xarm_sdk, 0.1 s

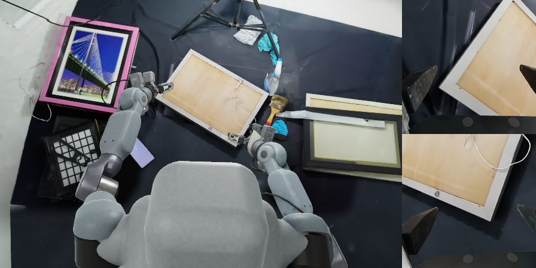R 424 -151 108, 46 29 -84, -12 -92 -38, 101. L 646 184 108, 58 -26 -77, 6 -93 36, 101. Camera 8 14 1490, 29 0 -96, 4 -100 1
right.set_servo_cartesian([423.7, -150.6, 108.2, -155.6, -22.8, -17.5])
right.set_gripper_position(850)
left.set_servo_cartesian([646.2, 184.3, 107.9, 155.3, -31.4, 17.4])
left.set_gripper_position(850)

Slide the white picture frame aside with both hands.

right.set_servo_cartesian([424.1, -144.5, 99.8, -155.6, -21.8, -17.9])
left.set_servo_cartesian([653.3, 184.5, 100.6, 155.3, -30.5, 17.8])
